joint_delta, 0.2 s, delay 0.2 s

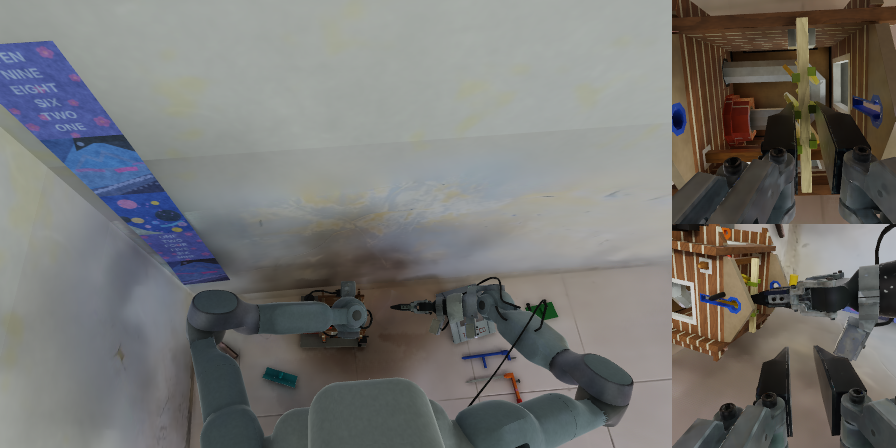R joints -37 27 -37 79 -86 34 49, 366 -160 255, 15 93 -33, -16 35 92, 16. L joints 0 -71 79 -94 -132 2 -65, 391 -16 154, 26 -2 -97, -8 -100 0, 13. Camera 64 36 1572, 41 -3 -91, -8 -100 -1

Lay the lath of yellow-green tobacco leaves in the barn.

R500500500500500500500501 L505498503506505501506487
